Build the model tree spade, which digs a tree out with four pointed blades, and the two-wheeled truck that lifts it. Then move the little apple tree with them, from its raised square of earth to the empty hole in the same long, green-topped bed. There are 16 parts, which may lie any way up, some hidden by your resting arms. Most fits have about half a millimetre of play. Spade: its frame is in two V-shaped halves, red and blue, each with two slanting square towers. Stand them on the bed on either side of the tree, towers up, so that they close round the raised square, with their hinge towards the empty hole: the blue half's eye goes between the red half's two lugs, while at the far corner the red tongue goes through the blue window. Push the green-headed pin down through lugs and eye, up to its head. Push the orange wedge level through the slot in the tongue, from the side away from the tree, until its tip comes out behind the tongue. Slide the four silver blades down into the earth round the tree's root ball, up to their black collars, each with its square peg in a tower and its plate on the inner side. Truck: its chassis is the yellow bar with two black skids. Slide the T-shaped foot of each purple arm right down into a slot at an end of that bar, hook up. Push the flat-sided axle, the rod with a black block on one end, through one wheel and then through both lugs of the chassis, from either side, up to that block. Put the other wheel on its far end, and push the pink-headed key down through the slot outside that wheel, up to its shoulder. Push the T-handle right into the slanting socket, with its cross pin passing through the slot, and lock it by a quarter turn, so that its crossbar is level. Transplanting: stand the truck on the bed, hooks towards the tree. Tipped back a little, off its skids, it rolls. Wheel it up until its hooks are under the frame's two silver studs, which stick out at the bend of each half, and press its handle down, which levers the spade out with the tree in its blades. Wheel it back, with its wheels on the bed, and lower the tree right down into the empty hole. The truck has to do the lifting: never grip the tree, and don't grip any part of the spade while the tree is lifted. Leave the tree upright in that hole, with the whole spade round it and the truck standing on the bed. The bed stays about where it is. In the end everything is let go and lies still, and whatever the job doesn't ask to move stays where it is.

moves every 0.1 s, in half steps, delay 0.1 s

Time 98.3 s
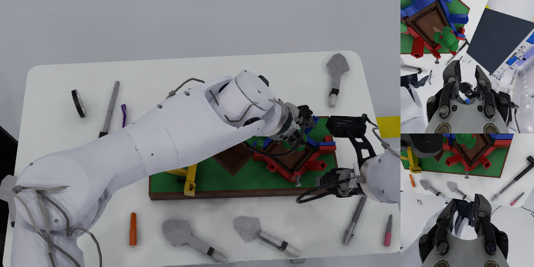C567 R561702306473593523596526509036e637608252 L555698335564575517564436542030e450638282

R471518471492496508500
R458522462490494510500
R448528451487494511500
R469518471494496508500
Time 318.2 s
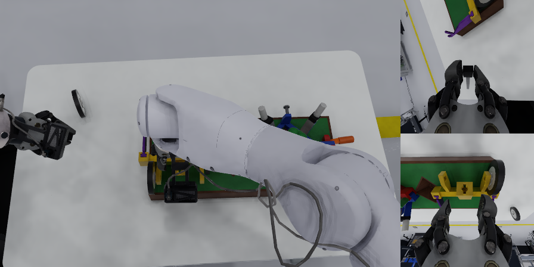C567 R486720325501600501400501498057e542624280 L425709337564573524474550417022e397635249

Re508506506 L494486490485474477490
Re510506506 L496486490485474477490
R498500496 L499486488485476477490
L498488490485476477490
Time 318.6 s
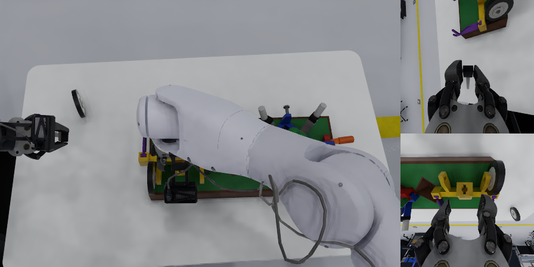C567 R486720324501600500400501497057e543625281 L423706335571564529500542409022e394636244

L500488490487474475490
L499488488487474475490
L499490486485476475490
L500490490487476475490
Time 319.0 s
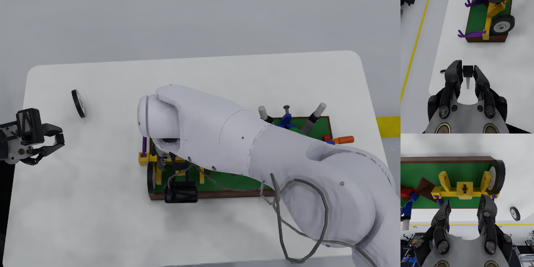C567 R486720325501600501400501498057e543625281 L422704333575555538524531408022e392638238

L500492490487476475490
L499492488487476475490
L501492488487476475490
L501492486487476473490
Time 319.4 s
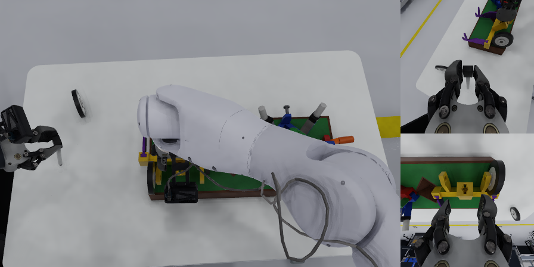C567 R486720325501600501400501497057e543625281 L421702332575545548546516413022e389639232

L501494486487478473490
L499498486487478473490
L501498488489478471490
L501500486487478471490
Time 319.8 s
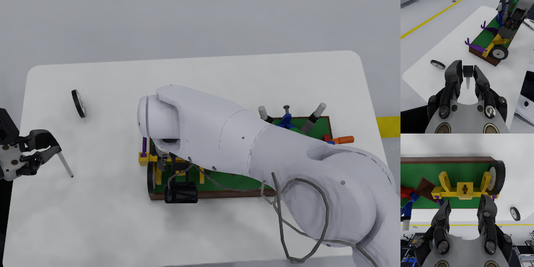C567 R486720325501600501400501497057e543625281 L420701329574535558562498422022e388640226

L499504486487478473490
L499504488487478471490
L499508488487480469490
L499512488487482471490
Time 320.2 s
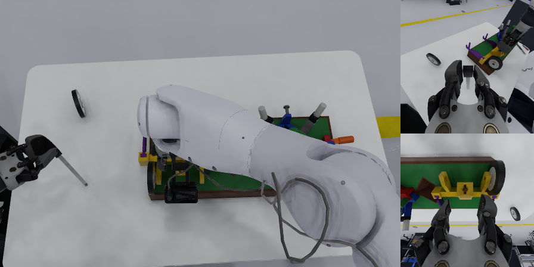C567 R486720325501600501400501497057e543625281 L418702327570525567572477434022e387640221

L499516488485482471490
L499520488485482469490
L497526488485482469490
Re506508504 L497530488483484469490
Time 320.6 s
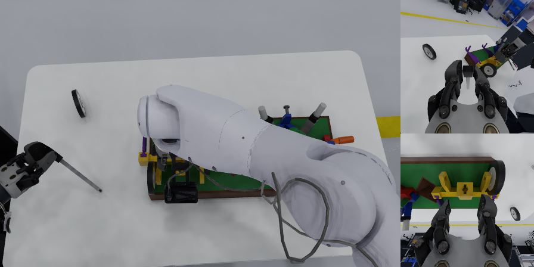C567 R486720325501600501400501497057e544625281 L417705325564517575573455448022e387641220

Re506508504 L501534488483484469490
R496500498 L498538490485484471490
L498540490485484469490
L496542492485484469490
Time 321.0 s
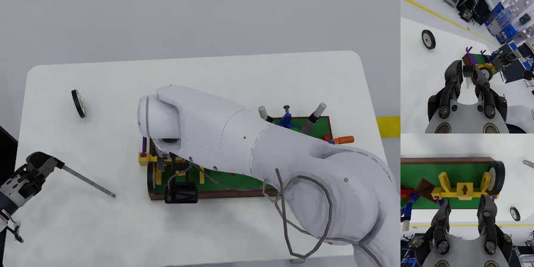C567 R486720324501600500400501498057e544626281 L416712323557512581566435463022e387643222

L494542490488484467490
L494540490488484467490
L492540490489484469490
L492534490492484468490
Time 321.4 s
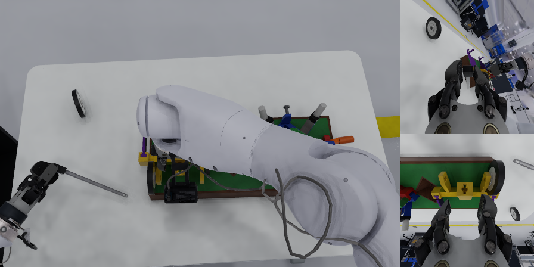C567 R486720325501600501400501497057e544626281 L414719322549507587552418477022e389647226

L494538490488486467490
L490534494488486465490
L486530495490486465490
L488530493490486465490
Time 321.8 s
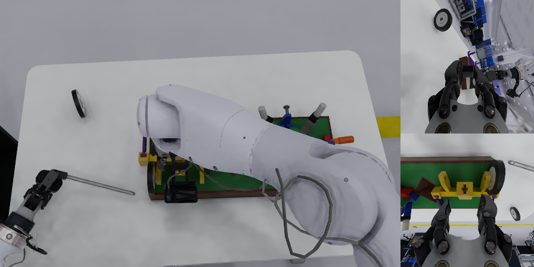C567 R486720325501600501400501497057e544626281 L413727320541504591533406490022e390656222

L490524494492484468490
L492520494494482468490
L500514494495482470490
L508510494497484474490
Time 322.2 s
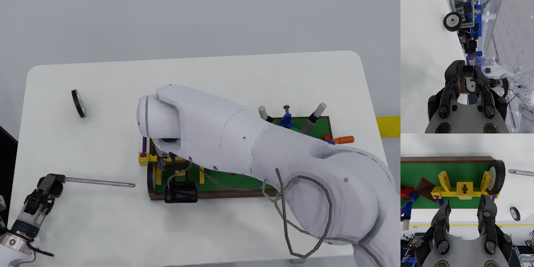C567 R486720325501600501400501497057e544626281 L410732319530502595510401499022e392663218

L516502497499490484490
L518498499500496494490
L518498501
L516498501500498496490e505512486
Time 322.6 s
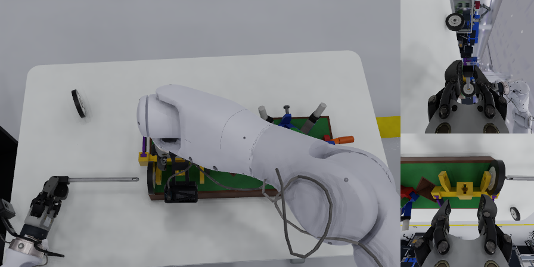C567 R486720325501600501400501497057e544626281 L413733318524501597502400500022e392665217

L516500501e505514482
L510498500
L504496502
L502496502
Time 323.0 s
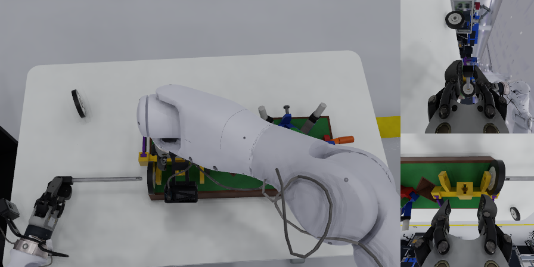C567 R486720325501600501400501497057e544626281 L415733318524501597500400501022e393666215

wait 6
R500506500
R500512500
R500514500
R500514500
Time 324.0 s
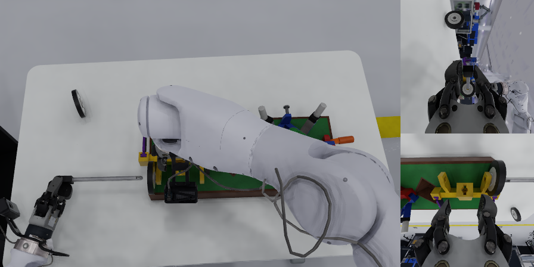C567 R486721325501600500400501498057e544627281 L415733318523500597500400500022e393666215

R500514498
R500512498498498500500
R500514498
R500516502
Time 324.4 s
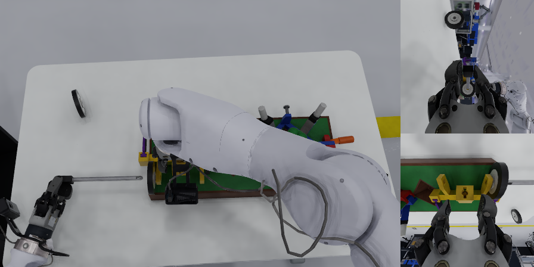C567 R486723325501600499400501497057e544629281 L415733318523500597500400500022e393666215

R500514500
R500512500
R498514500
R498514500
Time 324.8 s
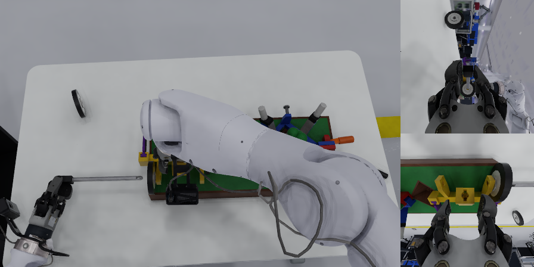C567 R487726325501600499400501497057e543631281 L415733318523500597500400500022e393666215

R500514498
R500514500
R500512500
R500512500
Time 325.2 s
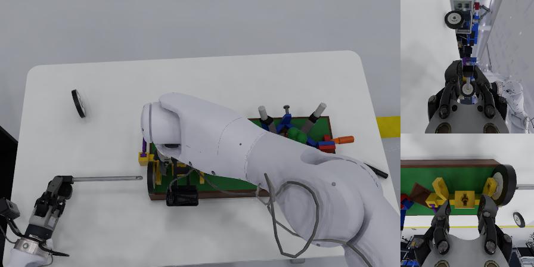C567 R487729325501600499400501497057e543633281 L415733318523500597500400500022e393666215

R498514498
R498514498
R498508500
hold
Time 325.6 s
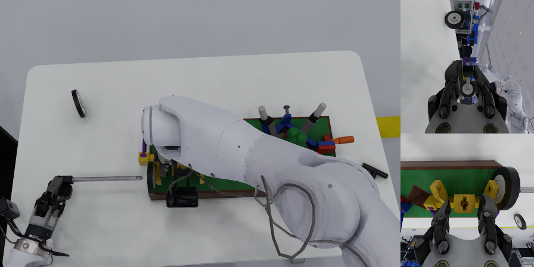C567 R486731325501600499400501497057e542635281 L415733318523500597500400500022e393666215

hold
hold
hold
R500500498500500500460
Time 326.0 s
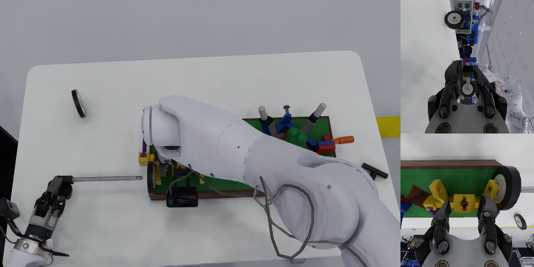C567 R486731325501600499400501497057e542635281 L415733318523500597500400500022e393666215

R500500500500500500460
R500500500500500500460
R500500500500500500461
R500500500500500500461
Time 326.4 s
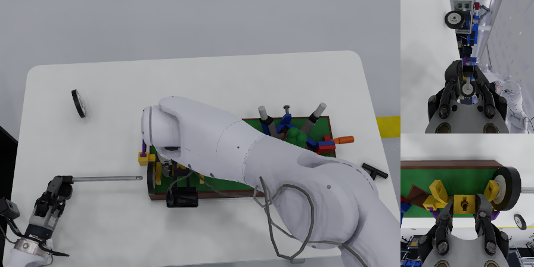C567 R486731325501600499400501497039e542635281 L415733318523500597500400500022e393666215

R500500500500500500461
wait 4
L504500500
L508500500
L512500503
L512500503
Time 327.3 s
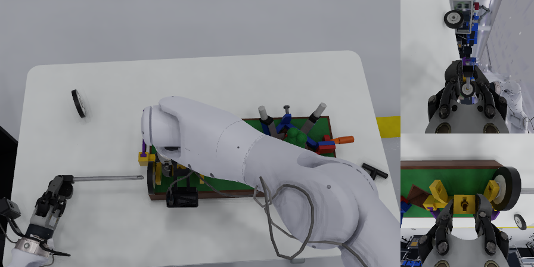C567 R486731325501600499400501497039e542635281 L416733318523500597500400500022e393666215

L512500501e505512488
L512500501e507514484
L510502498
L510502500
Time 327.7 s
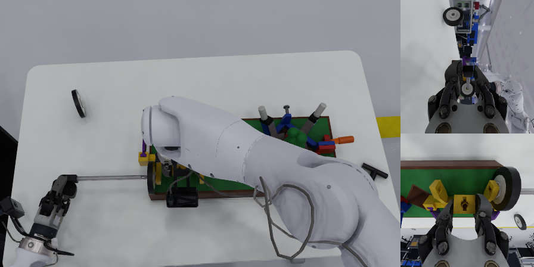C567 R486731325501600499400501497039e542635281 L418732319523500597500400500022e394668213

L512502501
L514502499
L516502499e507512488
L518502499e507516484
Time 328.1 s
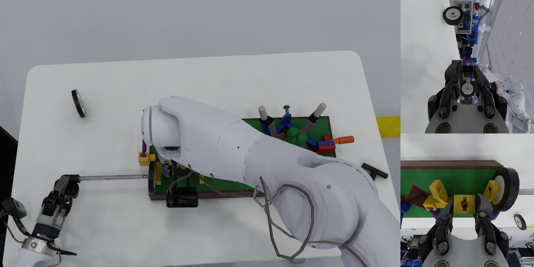C567 R486731325501600499400501497039e542635281 L420733319523500597500400500022e394668212

L512500499
L512500499
L512500501
L512500501
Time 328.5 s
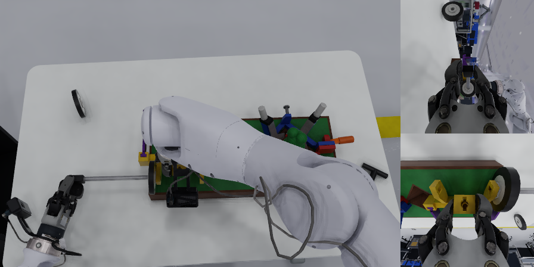C567 R486731325501600499400501497039e542635281 L422733319523500597500400500022e395670211

L514500501
L514502499e509514484
L514502499e509516482
L510500498
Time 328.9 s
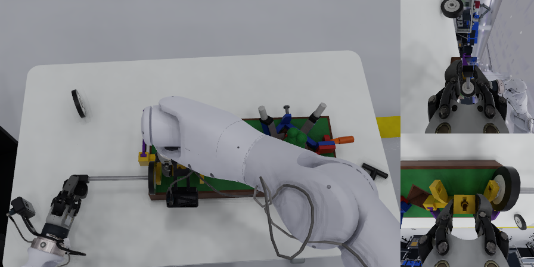C567 R486731325501600499400501497039e542635281 L424733319524500597500400500022e395671209

L512498501
L516500501
L516500501
L514500501e509514488
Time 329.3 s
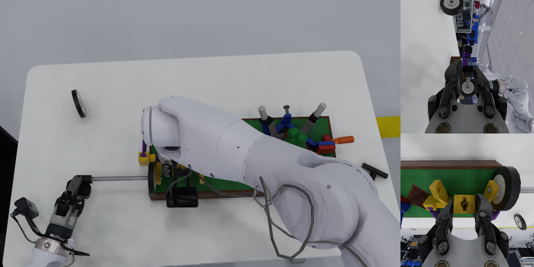C567 R486731325501600499400501497039e542635281 L427733319523500597500400500022e396673208

L516500501e511516484
L516500501
L512500501
L512500499
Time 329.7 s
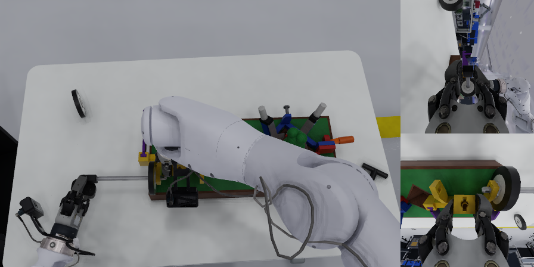C567 R486731325501600499400501497039e542635281 L429733319523500597500400500022e398675206

L514500499
L514500501
L516500501e511514488
L518500501e511516486
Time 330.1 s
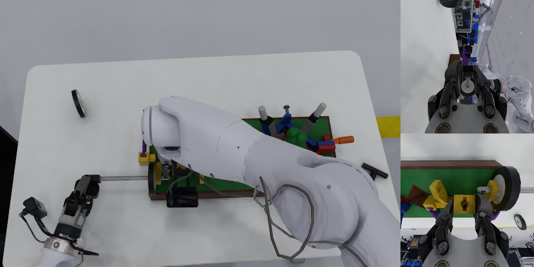C567 R486731325501600499400501497039e542635281 L432733319523500597500400500022e398676206

L512500499
L510500498
L516500501
L516500501
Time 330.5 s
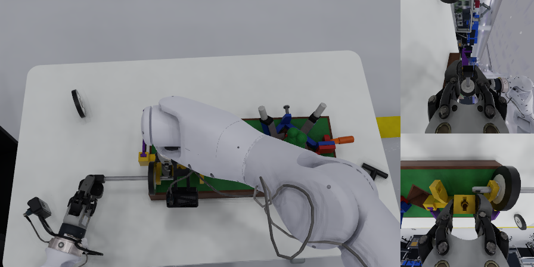C567 R486731325501600499400501497039e542635281 L434733319523500597500400500022e400677205

L514500501
L516500501
L514500501e510512490
L514500501e513514489
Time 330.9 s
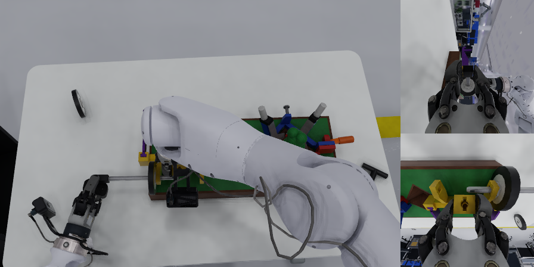C567 R486731325501600499400501497039e542635281 L437733319523500597500400500022e400678204

L514500499
L514500499
L514500501
L516500501
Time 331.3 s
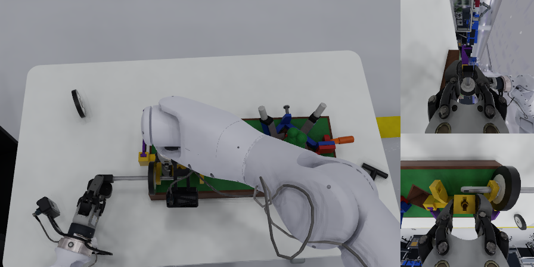C567 R486731325501600499400501497039e542635281 L439733319523500597500400500022e402680203

L514500501
L514500501
L516500501
L516500501
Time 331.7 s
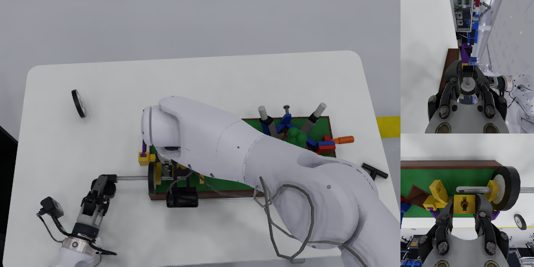C567 R486731325501600499400501497039e542635281 L442733319523500597500400500022e403681203

L514500501
L516498501
L516498501
L516500501e510510492
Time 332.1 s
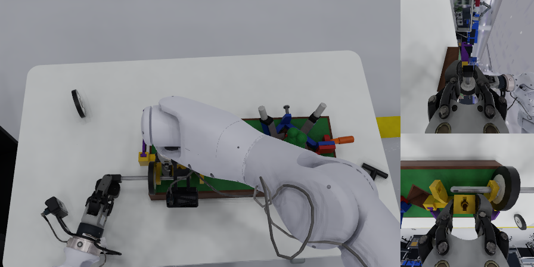C567 R486731325501600499400501497039e542635281 L444733319523500597500400500022e404682203

L516500501e510512492
L512500499
L506500500
hold
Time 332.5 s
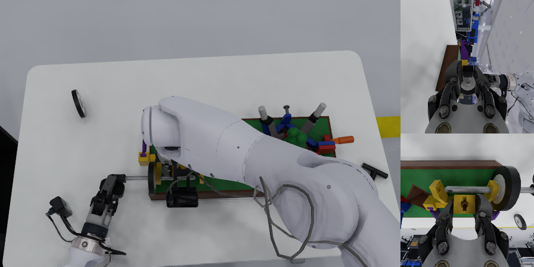C567 R486731325501600499400501497039e542635281 L447733319523500597500400500022e405684202

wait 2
L506500498
L510498498
L512498499
L514500499
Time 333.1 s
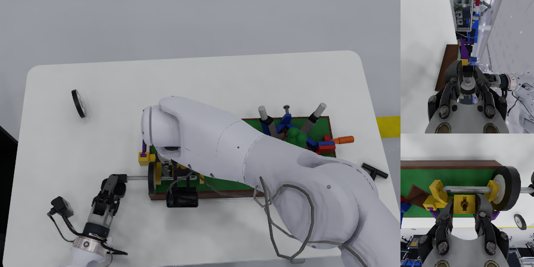C567 R486731325501600499400501497039e542635281 L448733319523500597500400500022e405684202

L514500499
L514500501
L514500501
L514498501
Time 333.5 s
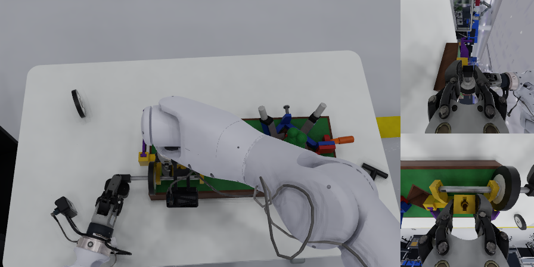C567 R486731325501600499400501497039e542635281 L450733319523500597500400500022e406685202

L514498499
L514498499
L514500501
L514500501
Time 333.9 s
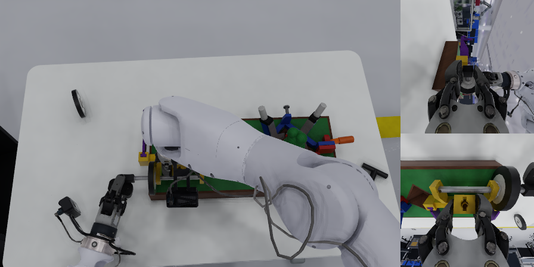C567 R486731325501600499400501497039e542635281 L452733319523500597500400500022e407686202

L514500501
L512500501
L514498501
L516498501
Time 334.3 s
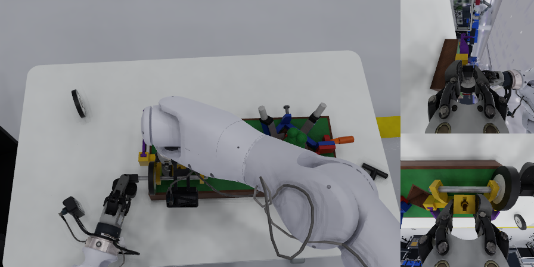C567 R486731325501600499400501497039e542635281 L454733319523500597500400500022e408687202

L512498499
L512500501
L516500501
L512500501
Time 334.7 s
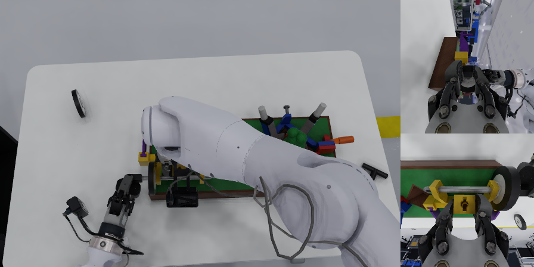C567 R486731325501600499400501497039e542635281 L457733319523500597500400500022e409688202

L510498500
L514498501
L512498501
L510500500
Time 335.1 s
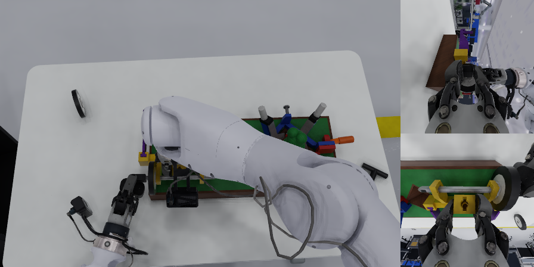C567 R486731325501600499400501497039e542635281 L459733319523500597500400500022e410688202

L510500500
L512500501
L510498500
L508498500
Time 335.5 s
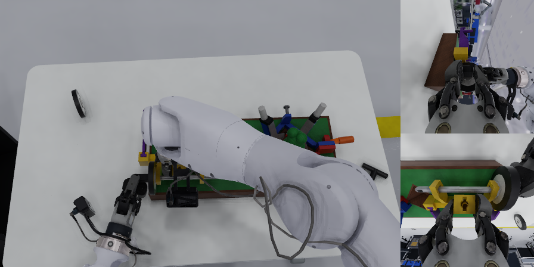C567 R486731325501600499400501497039e542635281 L460733320523500597500400500022e410689202

L508498498
L508498498
L508498498
L506498498
L508498498
L506498498
L506498498
R500500500500500500514 L506498498500500500514
R500500500500500500511 L506500498500500500513
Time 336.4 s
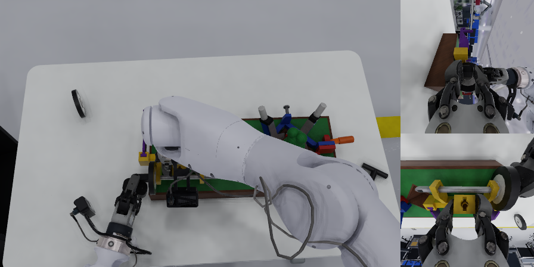C567 R486731325501600499400501497040e542635281 L460733320523500597500400500023e411689202

R500500500500500500510 L506500498502500500510
L498504500
L496504502
L496502502
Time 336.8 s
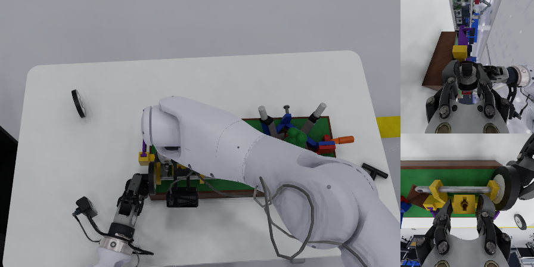C567 R486731325501600499400501497050e542635281 L462732319523499597500400499034e411690202

hold
hold
hold
hold
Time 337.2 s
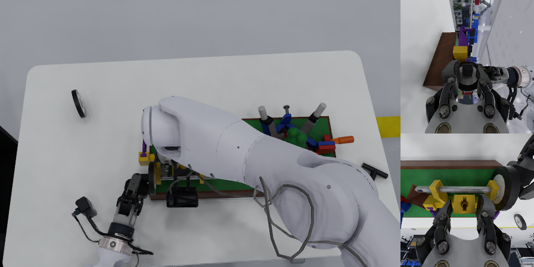C567 R486731325501600499400501497050e542634281 L461733320523500597500400500034e411690202

hold
R500486500 L499500488
R500474500 L495500476
R500456502 L490500463498502502500
R502444502 L486500459498502504500
R504440502498502504500 L481502483495500514500
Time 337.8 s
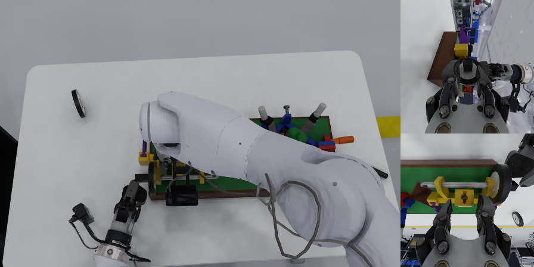C567 R486725324501600499400501497050e543630281 L460733315523500597501400500034e409687200

R506442500494504506500 L478506505491500524500
R512450499485508513500 L471500527491498530500
R516456497479510519500 L470498537490498534500
R522460499477512523500 L472496541492500534500
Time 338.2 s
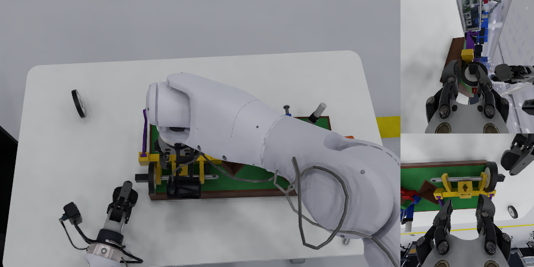C567 R488714324494599491400494501050e549623283 L454735316521512597520402508034e405683200

R520460497475512523500 L470498541492500532500
R522460497473512523500 L470500541490500532500
R522462497473512525500 L472498541490500534500
R522462497473514525500 L472498541490500534500
